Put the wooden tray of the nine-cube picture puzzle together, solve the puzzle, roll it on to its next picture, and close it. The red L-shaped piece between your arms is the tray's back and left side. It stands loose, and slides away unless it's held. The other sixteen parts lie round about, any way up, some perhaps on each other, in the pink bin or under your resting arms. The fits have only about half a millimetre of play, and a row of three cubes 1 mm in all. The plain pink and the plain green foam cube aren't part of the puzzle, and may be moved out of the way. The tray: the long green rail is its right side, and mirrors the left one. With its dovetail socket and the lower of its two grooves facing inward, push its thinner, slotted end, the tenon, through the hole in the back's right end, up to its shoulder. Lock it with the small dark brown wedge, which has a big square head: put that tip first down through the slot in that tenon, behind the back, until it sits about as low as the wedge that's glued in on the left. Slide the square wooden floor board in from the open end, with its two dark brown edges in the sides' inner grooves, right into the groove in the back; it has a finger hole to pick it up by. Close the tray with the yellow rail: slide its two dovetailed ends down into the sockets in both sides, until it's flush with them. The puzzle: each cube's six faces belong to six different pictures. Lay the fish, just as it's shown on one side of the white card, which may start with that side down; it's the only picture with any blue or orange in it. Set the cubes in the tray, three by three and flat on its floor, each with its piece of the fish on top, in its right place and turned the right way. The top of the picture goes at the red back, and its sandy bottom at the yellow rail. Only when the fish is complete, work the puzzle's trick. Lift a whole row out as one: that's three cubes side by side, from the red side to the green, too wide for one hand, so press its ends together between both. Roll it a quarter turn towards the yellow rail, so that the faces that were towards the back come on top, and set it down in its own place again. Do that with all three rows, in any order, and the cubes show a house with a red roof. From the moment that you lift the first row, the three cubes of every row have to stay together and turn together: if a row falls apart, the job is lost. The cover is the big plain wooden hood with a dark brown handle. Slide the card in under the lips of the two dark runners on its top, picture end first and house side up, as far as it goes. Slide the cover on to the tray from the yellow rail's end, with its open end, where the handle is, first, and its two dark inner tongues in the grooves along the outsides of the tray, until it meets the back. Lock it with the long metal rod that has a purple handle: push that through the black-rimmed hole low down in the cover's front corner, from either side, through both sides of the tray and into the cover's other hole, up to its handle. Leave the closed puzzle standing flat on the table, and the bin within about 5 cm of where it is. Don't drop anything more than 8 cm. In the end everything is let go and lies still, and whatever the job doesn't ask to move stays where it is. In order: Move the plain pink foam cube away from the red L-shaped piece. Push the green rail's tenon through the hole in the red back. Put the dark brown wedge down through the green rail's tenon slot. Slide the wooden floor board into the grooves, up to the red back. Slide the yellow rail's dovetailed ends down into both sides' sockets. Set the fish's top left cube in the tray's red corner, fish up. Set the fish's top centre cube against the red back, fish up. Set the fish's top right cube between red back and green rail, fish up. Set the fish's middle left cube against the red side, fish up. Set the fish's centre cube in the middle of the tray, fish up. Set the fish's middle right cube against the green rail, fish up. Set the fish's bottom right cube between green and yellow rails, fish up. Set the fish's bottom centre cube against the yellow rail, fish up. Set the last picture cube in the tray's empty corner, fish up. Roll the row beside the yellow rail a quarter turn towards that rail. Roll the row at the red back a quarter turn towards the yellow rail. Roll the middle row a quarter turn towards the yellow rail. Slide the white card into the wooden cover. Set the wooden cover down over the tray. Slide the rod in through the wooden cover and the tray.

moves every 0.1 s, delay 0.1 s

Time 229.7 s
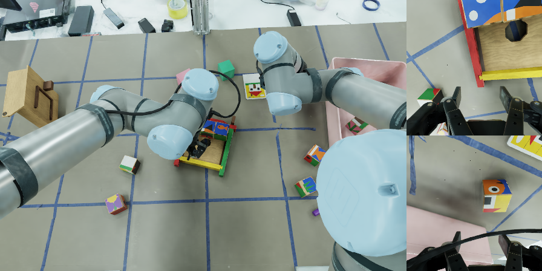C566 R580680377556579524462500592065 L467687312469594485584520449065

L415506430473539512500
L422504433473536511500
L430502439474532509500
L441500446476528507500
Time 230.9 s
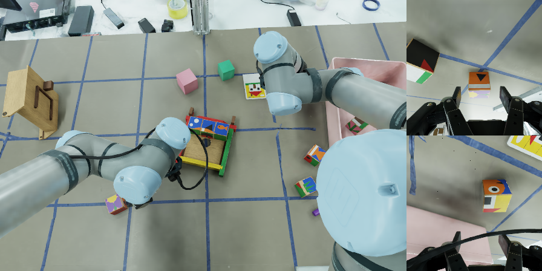C566 R580680377556579524462500592065 L434688284444579473544500410065

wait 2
R479507501
R441520500
R421526498
R430523498
R450517498
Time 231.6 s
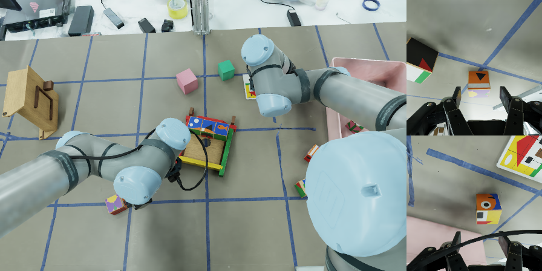C566 R565685377556579524462500592065 L434688284444578473544500410065

R471510498
R485505499
R493503499
R497502500
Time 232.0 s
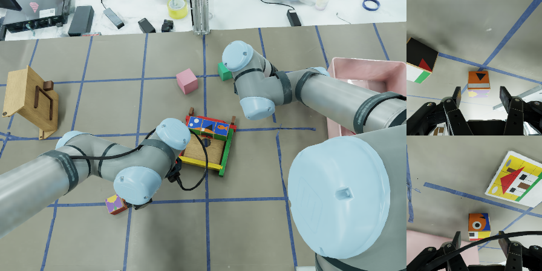C566 R560687376556579524462500592065 L434688284444578473544500410065

R498501500
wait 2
R505511502
R515528506500497500500
R521537508500496500500
R519533507500496500500
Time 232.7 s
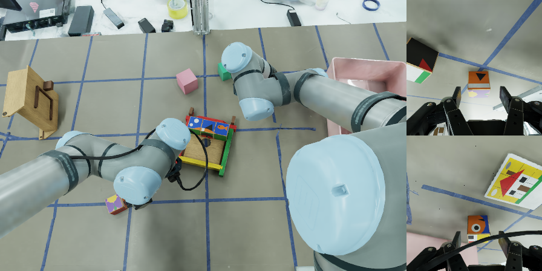C566 R562690377556579524461500592065 L434688284444578473544500410065

R514524504
R508514502
R504508501
R502504500
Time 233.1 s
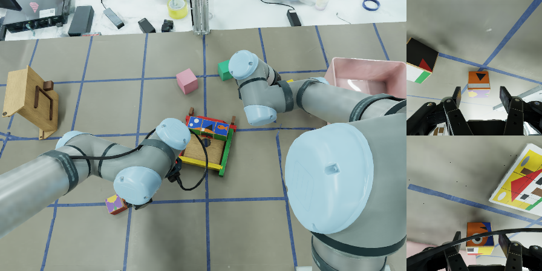C566 R565695378556579526458500591065 L434688284444578473544500410065

R502503500
R501502500
R501502500
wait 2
R501501500500500500460
